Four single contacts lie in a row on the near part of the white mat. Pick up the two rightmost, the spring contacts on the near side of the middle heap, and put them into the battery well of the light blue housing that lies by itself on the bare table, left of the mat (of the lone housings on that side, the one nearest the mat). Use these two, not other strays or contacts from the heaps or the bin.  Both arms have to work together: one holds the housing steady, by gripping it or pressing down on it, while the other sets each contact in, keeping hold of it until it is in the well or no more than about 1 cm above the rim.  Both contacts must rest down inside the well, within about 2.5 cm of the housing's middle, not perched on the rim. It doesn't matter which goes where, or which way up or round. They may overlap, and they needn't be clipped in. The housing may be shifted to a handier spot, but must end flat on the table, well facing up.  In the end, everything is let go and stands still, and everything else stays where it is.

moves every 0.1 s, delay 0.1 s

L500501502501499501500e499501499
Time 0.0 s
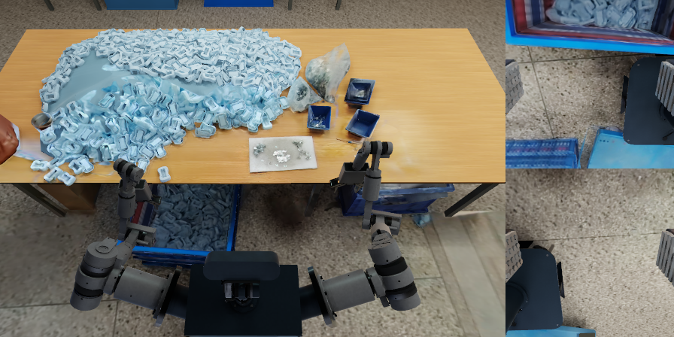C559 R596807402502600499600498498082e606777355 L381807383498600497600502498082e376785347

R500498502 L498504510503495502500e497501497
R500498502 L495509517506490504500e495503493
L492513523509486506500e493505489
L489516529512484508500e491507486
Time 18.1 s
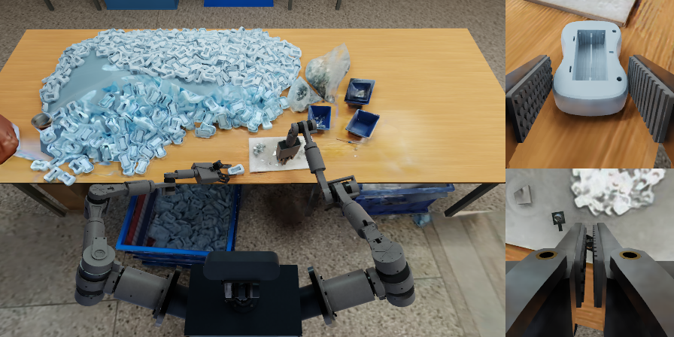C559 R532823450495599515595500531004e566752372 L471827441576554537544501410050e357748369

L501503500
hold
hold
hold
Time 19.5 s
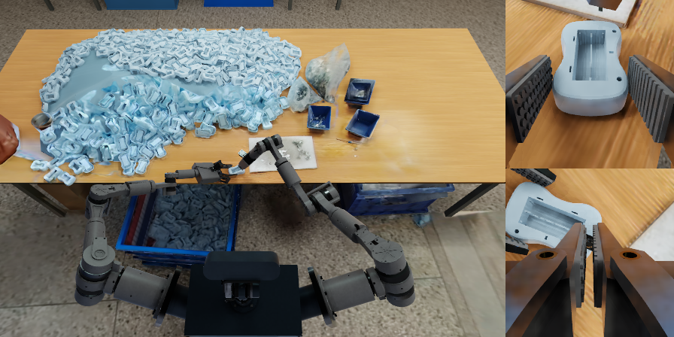C559 R482820445476592532569493572004e549756363 L471827441576553537544501410050e358749369

hold
R495501499
R490502498
R489503497
R487503496e500493504
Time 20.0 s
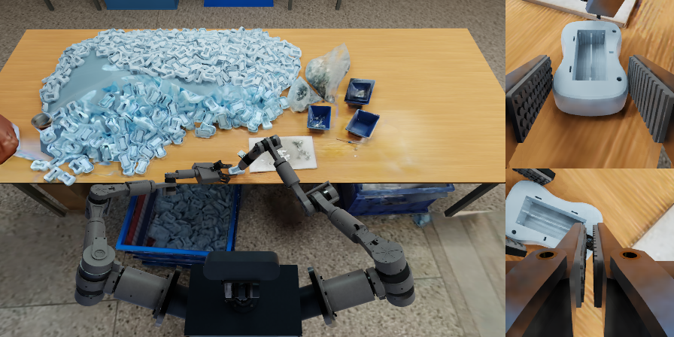C559 R481822445477592532569493572004e548755363 L471827441576553537544501410050e358749369

R492502497e505494506
R496503499
R495505500
R494505498
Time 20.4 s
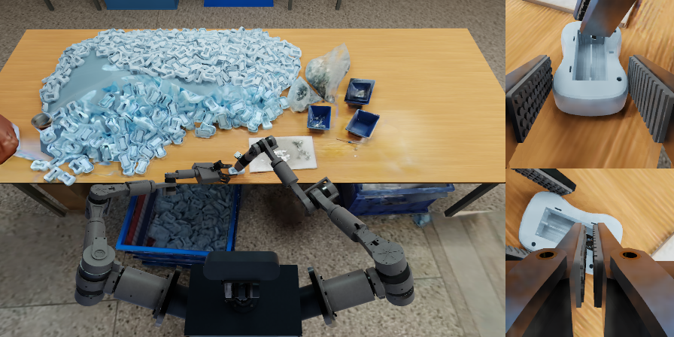C559 R477823444476592532569493572004e547752364 L471827441576553537544501410050e358749369

R497503499
R500502500e508497506
R500501500500500500509e508497506
R502500501501500500509
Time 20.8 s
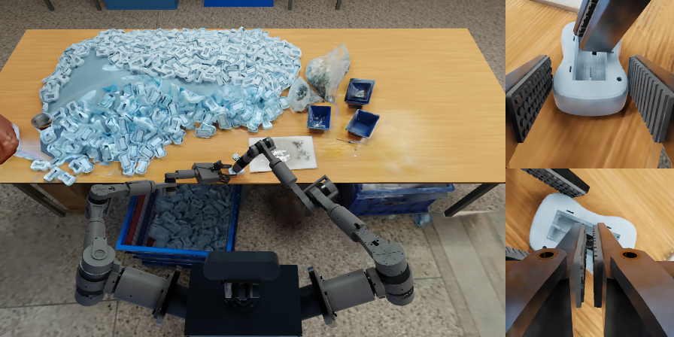C559 R475824443476592531569494572005e547751365 L471828441576554537544501410050e358749369

R500500500500500500507
hold
hold
hold
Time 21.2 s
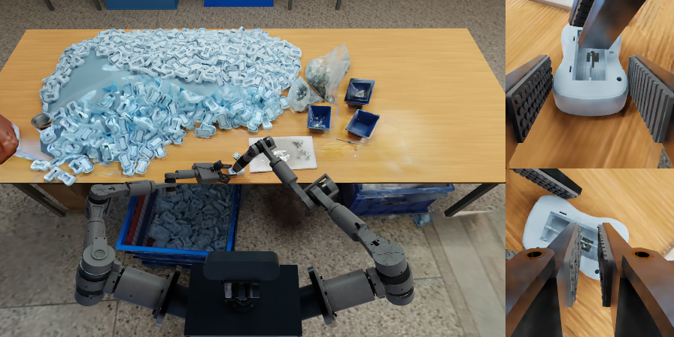C559 R476824444476592532569493572011e548750365 L471828441576554537544501410050e358749369

hold
R509486500500500500507
R518472500500500500507
R513483501501500500506
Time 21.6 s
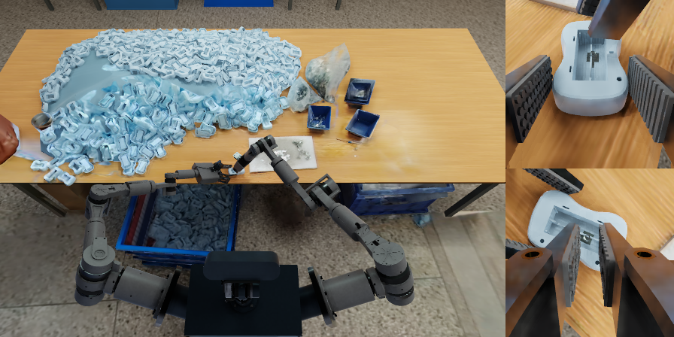C559 R478820443476592531569493572014e549751366 L471828441576554537544501410050e358749369

R504497502
hold
hold
hold
